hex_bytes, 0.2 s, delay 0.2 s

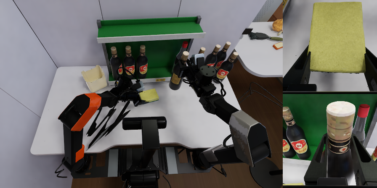R 208 521 522, -24 9 97, 97 3 24, 27. L 41 751 458, 79 55 28, 33 0 -94, 63. Camera 838, 2 84 54, 100 -2 0

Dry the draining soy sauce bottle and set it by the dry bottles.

728A788956E58017D3FFF73C89661B8A08F17B4BFB
